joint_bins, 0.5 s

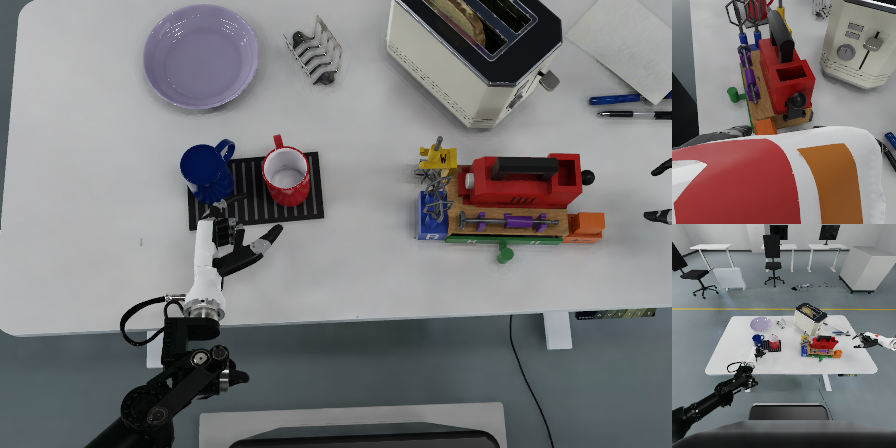R joints 35 -62 32 65 -56 17 4, 445 -417 165, 25 76 -59, 95 -31 0, 55, tips -52 96 198, -57 168 213, -55 106 159, -75 108 152, -96 111 146. L joints -15 16 -36 -82 47 44 -2, 446 138 116, 70 -68 21, 69 57 -46, 83, tips 32 86 187, 34 197 195, 42 129 142, 58 138 132, 77 146 123. Camera 166 35 1075, 26 -1 -97, -3 -100 0

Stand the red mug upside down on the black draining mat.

128 128 128 128 128 128 128 157 128 128 128 128 128 128 128 128 128 128 128 128 128 128 128 134 96 105 166 231 128 136 220 128 128 128 128 128 128 128 128 128 128 128 128 128 128 128
